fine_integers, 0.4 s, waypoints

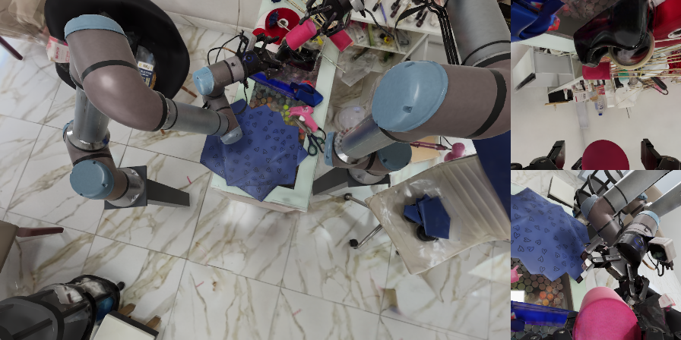R 408 -240 286, -20 75 -64, 43 65 62, 56. L 386 -169 226, 41 -90 -16, 91 38 16, 81. Camera -165 -27 1014, 18 -1 -98, -9 -100 -1
40815,-24033,28579,-4642,-25084,-10865,5638,38646,-16933,22590,10893,14149,-7147,8057

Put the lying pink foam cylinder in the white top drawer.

40944,-24434,29028,-4660,-25096,-10859,1630,38635,-16917,22605,10886,14156,-7137,8032
